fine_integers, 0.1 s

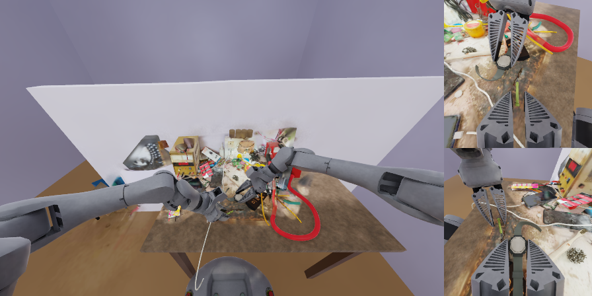R 462 -65 39, -9 63 -77, 99 13 0, 49. L 379 13 18, 23 -47 -85, -90 -44 0, 32. Base. Camera 54 26 663, 82 0 -58, -1 -100 -2
46193,-6500,3920,-16886,-19248,-5978,4899,37880,1290,1817,23505,-14671,6614,3181,0,0,0

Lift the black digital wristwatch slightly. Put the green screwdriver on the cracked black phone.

46210,-6508,3907,-16889,-19252,-5987,3894,37881,1276,1818,23501,-14667,6615,3300,0,0,0
